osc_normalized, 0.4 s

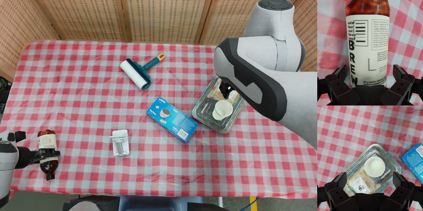R 469 -273 222, -20 -11 -97, -30 95 -5, 85. L 222 421 36, 14 -35 -93, 31 -87 38, 85. Camera 161 -8 874, 35 1 -94, 7 -100 1

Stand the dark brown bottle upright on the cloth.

[0.000, 0.000, -0.002, 0.006, 0.008, -0.002, -1.00, 0.000, -0.004, -0.005, 0.000, 0.000, 0.000, -0.99]
